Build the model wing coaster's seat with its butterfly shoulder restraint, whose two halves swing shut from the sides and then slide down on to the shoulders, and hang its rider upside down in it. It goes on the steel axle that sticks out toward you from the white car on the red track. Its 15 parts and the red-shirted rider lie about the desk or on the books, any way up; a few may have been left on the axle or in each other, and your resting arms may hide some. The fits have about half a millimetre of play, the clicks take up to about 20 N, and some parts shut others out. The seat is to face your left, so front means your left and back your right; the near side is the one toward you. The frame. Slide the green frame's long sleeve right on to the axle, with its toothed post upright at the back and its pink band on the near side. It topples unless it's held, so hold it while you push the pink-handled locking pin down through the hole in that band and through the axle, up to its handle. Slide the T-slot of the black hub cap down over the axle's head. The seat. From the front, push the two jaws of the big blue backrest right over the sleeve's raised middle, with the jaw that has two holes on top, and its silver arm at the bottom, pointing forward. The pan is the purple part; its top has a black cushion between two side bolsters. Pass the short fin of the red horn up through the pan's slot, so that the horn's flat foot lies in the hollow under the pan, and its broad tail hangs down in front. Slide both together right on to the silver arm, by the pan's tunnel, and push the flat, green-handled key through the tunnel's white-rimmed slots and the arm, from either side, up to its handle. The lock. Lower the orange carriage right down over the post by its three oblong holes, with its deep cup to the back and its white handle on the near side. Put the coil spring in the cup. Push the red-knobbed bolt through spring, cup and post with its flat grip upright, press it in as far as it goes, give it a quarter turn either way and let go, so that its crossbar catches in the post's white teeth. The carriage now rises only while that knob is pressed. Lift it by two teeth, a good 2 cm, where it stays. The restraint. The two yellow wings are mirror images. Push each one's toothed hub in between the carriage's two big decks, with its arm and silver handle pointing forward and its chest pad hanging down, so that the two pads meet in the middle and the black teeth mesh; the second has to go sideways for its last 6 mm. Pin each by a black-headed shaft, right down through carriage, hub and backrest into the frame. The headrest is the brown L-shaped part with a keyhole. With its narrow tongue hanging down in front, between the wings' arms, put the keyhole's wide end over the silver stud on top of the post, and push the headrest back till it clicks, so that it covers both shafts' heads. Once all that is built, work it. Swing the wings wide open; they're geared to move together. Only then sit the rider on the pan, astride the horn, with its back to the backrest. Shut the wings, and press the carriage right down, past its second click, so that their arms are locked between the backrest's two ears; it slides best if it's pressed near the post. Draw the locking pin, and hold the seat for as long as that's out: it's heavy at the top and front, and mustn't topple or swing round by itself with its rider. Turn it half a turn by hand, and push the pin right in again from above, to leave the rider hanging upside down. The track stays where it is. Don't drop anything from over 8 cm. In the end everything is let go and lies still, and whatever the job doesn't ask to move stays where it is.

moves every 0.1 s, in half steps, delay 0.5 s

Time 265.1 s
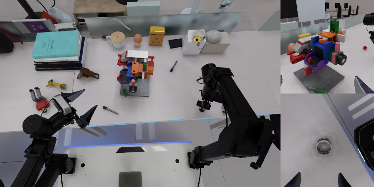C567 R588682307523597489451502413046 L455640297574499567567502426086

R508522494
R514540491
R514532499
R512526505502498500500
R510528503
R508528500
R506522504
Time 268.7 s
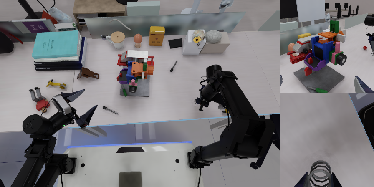C567 R581687314500600503455503411028 L455640297574499567567502426086

R434476543524484535490
R436470541524482535490
R436468537524482533490
R436462533524482533490
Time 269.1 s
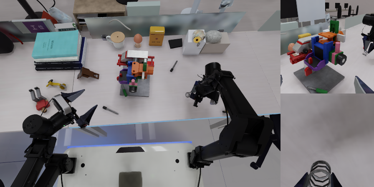C567 R570686323479596516460507409028 L455640297574499567567502426086

R438458531524480533490
R441456525524478533490
R441454523524478533490
R441448519526478533490
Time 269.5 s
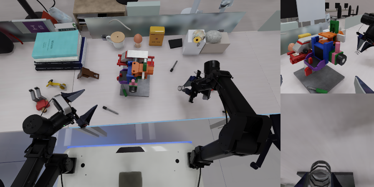C567 R560682330458587527467513407028 L455640297574499567567502426086

R443446515524476533490
R447444509524476533490
R450444507524476533490
R452440504526474533490
